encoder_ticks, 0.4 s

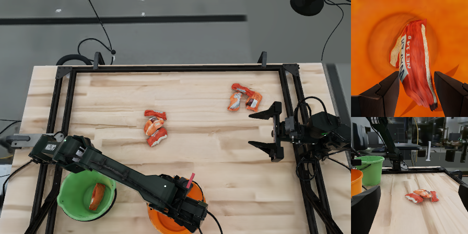R joints -2 0 2 -1 3 -3, 24 -217 205, 10 99 1, 99 -10 3, 80. L joints -24 132 121 -71 -2 -78, -198 17 106, -3 -15 -99, -60 -79 14, 33. Camera -288 21 1040, 39 0 -92, -1 -100 0
2020,2048,2068,2037,2084,2017,80,1775,3552,3419,1244,2025,1165,33

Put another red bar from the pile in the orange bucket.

2020,2048,2068,2037,2084,2017,80,1778,3619,3502,1175,2036,1172,0
